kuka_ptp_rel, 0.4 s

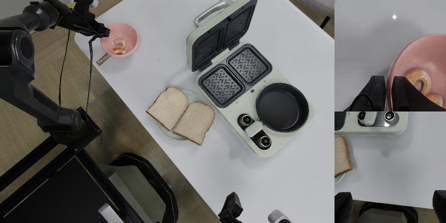R joints 28 56 -57 0 60 23, 228 -183 249, 50 24 -83, 11 -97 -21, 82. L joints 55 97 -49 -44 36 56, 270 509 68, 49 1 -87, 44 -86 24, 5. Camera 148 -7 770, 16 20 -97, 78 -62 0

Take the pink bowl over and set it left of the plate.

R: GRIP(83.2)
L: PTP_REL {A1 -0.28, A2 0.97, A3 1.06, A4 -2.16, A5 -1.56, A6 2.36}
L: GRIP(0.0)
